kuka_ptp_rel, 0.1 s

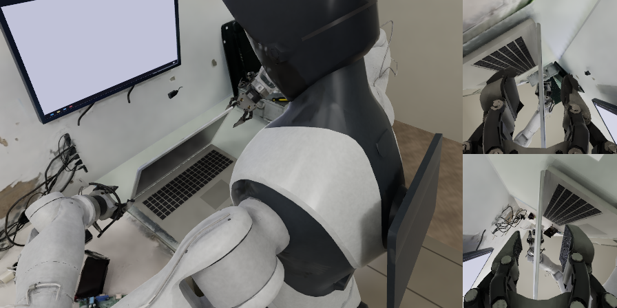R joints 49 -18 -65 -91 108 33 35, 446 -307 118, 33 69 -64, -85 -7 -52, 50. L joints 37 -29 -34 -99 -107 44 -2, 466 166 105, 33 -71 -62, 87 -3 50, 50. Camera -137 415 786, 46 -58 -67, -78 -62 0

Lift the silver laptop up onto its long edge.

R: PTP_REL {A1 -0.63, A2 -0.17, A3 0.15, A4 0.06, A5 1.05, A6 -0.29, A7 -0.45}
R: GRIP(50.4)
L: PTP_REL {A1 -0.12, A2 0.02, A3 0.18, A4 0.00, A5 -0.02, A6 -0.02, A7 -0.01}
L: GRIP(49.6)
